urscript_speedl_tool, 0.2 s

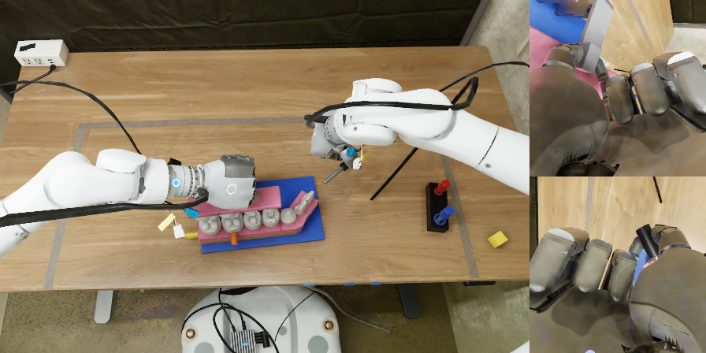R 177 780 395, 68 73 9, 56 -43 -71, 14, tips -60 -153 224, -57 -175 225, -31 -146 129, -10 -149 126, 9 -156 117. L -55 801 347, 3 80 59, 99 -10 8, 15, tips -48 152 216, -48 178 218, -20 149 122, 1 151 118, 20 157 110. Camera 1036, 0 91 42, 100 0 0

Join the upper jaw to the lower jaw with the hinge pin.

speedl(in_tool([-0.064, -0.192, 0.075, -0.67, -0.66, 0.58]), a=5) # right
rq_move(255) # right
set_thumb([0.000, 0.000, 0.000]) # right
set_index([0.000, 0.000, 0.000]) # right
set_middle([0.000, 0.000, 0.000]) # right
set_ring([0.000, 0.000, 0.000]) # right
set_little([0.000, 0.000, 0.000]) # right
speedl(in_tool([-0.021, -0.008, 0.045, 0.01, 0.01, -0.02]), a=5) # left
rq_move(255) # left
set_thumb([0.000, 0.000, 0.000]) # left
set_index([0.000, 0.000, 0.000]) # left
set_middle([0.000, 0.000, 0.000]) # left
set_ring([0.000, 0.000, 0.000]) # left
set_little([0.000, 0.000, 0.000]) # left
